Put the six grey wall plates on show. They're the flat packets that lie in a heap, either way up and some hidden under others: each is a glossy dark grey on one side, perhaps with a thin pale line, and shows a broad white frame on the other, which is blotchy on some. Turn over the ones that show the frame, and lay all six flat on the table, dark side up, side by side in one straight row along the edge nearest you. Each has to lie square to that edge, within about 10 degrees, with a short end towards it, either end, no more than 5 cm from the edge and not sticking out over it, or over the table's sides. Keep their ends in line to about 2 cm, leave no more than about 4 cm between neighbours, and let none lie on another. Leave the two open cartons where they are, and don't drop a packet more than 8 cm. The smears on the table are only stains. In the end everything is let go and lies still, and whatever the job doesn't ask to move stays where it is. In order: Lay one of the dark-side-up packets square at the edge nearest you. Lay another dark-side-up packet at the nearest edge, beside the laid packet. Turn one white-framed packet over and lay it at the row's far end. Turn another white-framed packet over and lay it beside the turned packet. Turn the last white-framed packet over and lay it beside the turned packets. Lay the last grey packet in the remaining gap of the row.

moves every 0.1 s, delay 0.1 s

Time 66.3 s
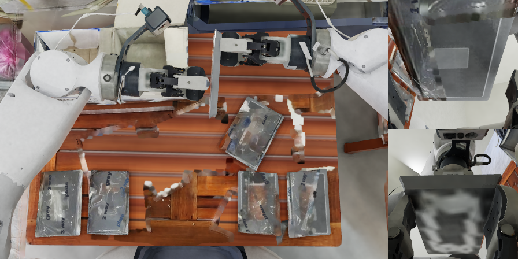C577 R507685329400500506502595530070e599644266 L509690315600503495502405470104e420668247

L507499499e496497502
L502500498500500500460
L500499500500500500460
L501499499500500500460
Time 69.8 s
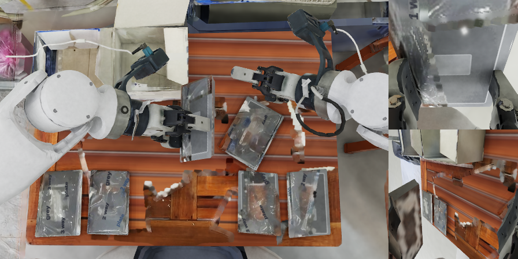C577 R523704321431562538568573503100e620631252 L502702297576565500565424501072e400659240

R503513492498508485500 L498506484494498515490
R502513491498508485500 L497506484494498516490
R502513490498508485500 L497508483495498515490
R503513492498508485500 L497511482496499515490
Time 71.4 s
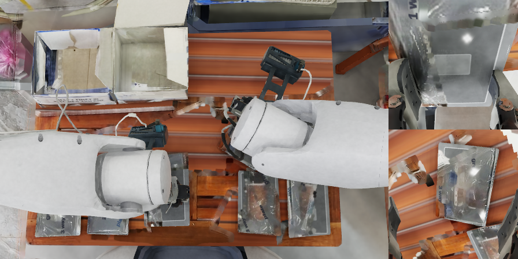C577 R530723311507592539590510458100e597633270 L485733271510599498599490505071e408634270

R502503500500502495500e481486509 L492513493501502506490
R503502501501502495500 L494510494500502505490e513495510
R501502502501502496500 L495507497501501504490
R500502500e485486506 L495505499501501503490
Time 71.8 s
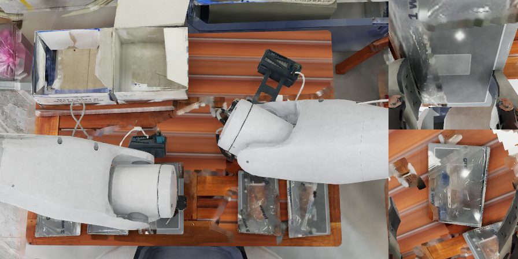C577 R531725310516591538589504455100e590628273 L482738268502600499600498502071e414633274

R500502499500500498500e484481506 L497505497e510494508
R503500502501500496500 L497506496500500502490e513491510
R502501501500501497500 L495505499502501504490
R501501501500501498500e485486504 L495505498501501503490
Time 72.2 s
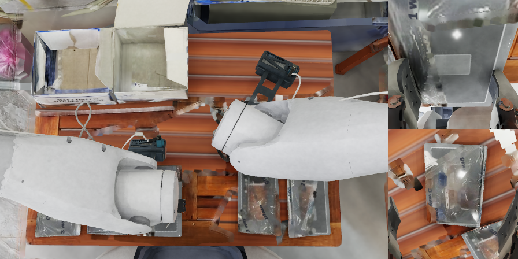C577 R531725310518591537589501454100e586624275 L482740267500600500600500502071e417631276

R500501501e483482504 L497504498e511493507
R502499503 L498503499e510492507
R502499502 L498500503
hold
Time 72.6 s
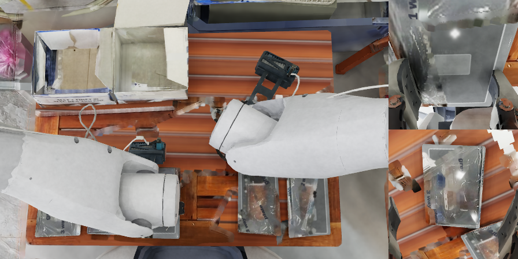C577 R532726310520591536588500453100e582620276 L481741266498600500600502502071e420629278

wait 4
R499503499498500500500 L500501500
R499507498496500502500
R499514497491501504500e495494501 L500503500e512491508
R500519495487502506500e493493501 L500505500e517489510
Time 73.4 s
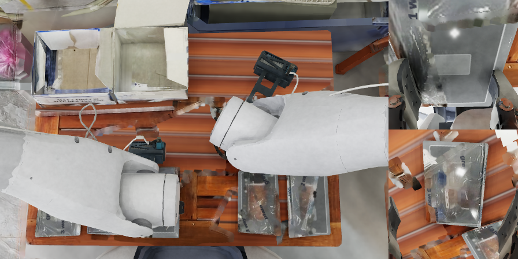C577 R530729308516595528588499453100e581620276 L481742265499600499600501502071e421629278

R501519500488501506500 L497505504
R502521498487501506500 L498505502
R502523495486502506500 L500505501500500501490e514493506
R502521496487502505500e489504502 L500505500e518491508
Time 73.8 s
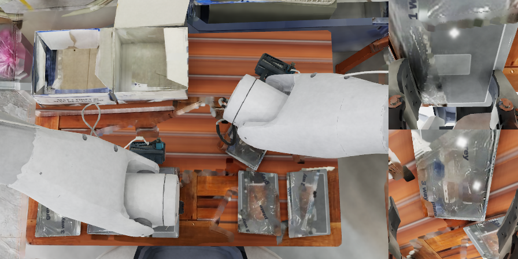C577 R529737306505599510588500453100e580621277 L481744266498600499600502502071e426626280

R502514498492501503500e485496502 L498503503
R504510502497500501500 L498503502
R503511501497501501500 L500503501
R501512499497501501500 L500504500e513494505
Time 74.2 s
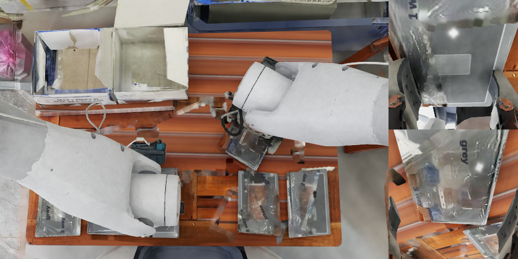C577 R530742306501600501588499452100e576622277 L480745267497600500600503502071e430624282

R500510499e489502501 L500504499e515492505
R501509499e488499501 L498502503
R503507501 L499502502
R502506501 L500502501
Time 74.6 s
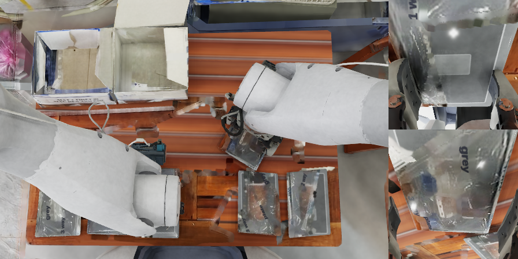C577 R529745306500600500587499451100e574623278 L480746266497600500600503501071e433622283

R500507499 L500502500
R500507498 L500503499e510497502
R501504499499500500460e494500500 L501502499500501500515e510496503
R501502499499500500460e494498500 L499500502501501501515
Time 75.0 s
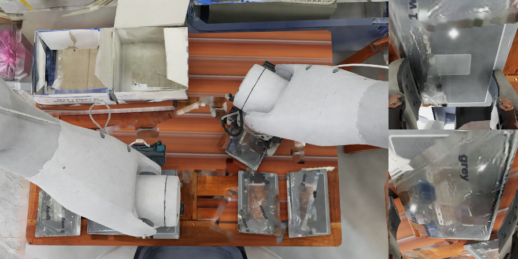C577 R529747305500600499587499451087e572624278 L480747266497600500600503501072e435622283

R501500501501500499460 L500500502501500500512
R501500501501500500460
R500501500500500500460
R501501500499500500460
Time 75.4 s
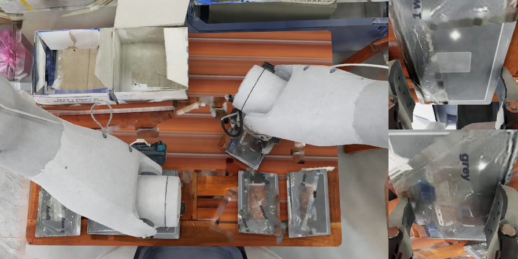C577 R529747306501600500587499452072e571623278 L480747267497600500600503501085e435622283

hold
hold
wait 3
R500495500 L500495500
R500489500 L500490500
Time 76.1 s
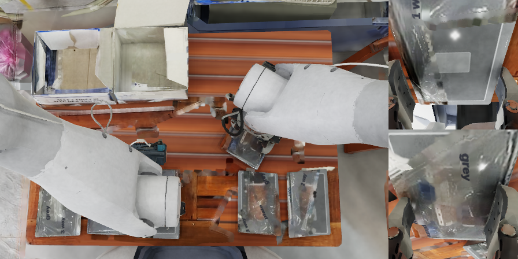C577 R530747306501600499587499452072e572623278 L480747267497600500600503501085e435621283

R499477499501499500490 L496480502
R497469498 L493473505501502500500
R491475488500494500490 L483475511504504500500
R487484480500490500490 L475480514506506499500
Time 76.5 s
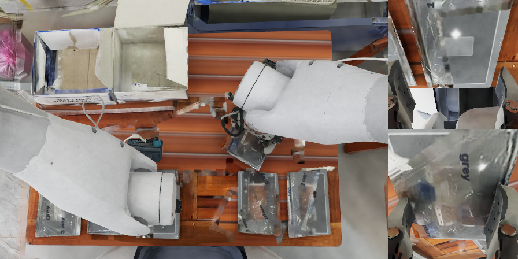C577 R529739304501600499589499454072e573617278 L478739268497600502600503499085e432615283

R488490480500492501490 L475488510504504500500
R486494478500491501490e488488499 L474490510504504500500
R484497474500488500490e484490499 L471490514506505499500
R484499470500487499490 L467490514506505500500
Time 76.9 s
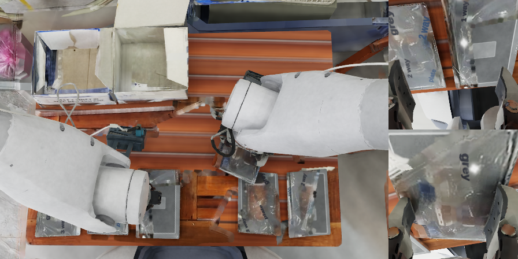C577 R522736293501600499595499469072e569612278 L468733275501599512600500491085e424605281

R484501470500488500490 L468490513505505500500
R481501469500488501490 L468490514505505500500
R481502469500488500490 L467490515506505500500
R483505469499489500490 L466490515506505500500
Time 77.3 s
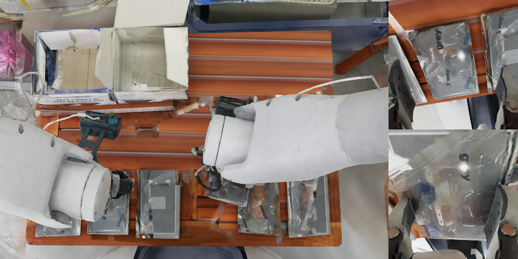C577 R516737283501600500599499483072e564612278 L457730281504598519599500483085e418598278

R484507470499490500490 L466490514506505500500
R485507473500491500490 L467490514506505501500
R488508481500494500490 L467490514505505501500e481486484
R493509488499497500490 L467490516506505500500e480487482
